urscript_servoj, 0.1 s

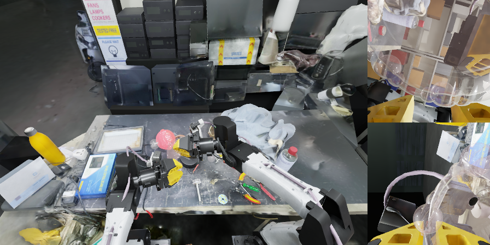R joints 31 76 61 -2 -52 71, 258 77 336, 10 98 -17, 8 -18 -98, 9. L joints 0 43 34 -13 73 -83, 195 73 290, 29 -95 -11, 26 -4 97, 30. Camera -114 49 842, 70 0 -71, -3 -100 -3
servoj([0.5329, 1.3309, 1.0723, -0.0354, -0.9062, 1.2364]) # right
rq_move(232) # right
servoj([0.0045, 0.7480, 0.5948, -0.2274, 1.2659, -1.4432]) # left
rq_move(174) # left

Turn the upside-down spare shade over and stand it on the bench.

rq_move(255) # right
servoj([0.0270, 0.7480, 0.6024, -0.2480, 1.2798, -1.4371]) # left
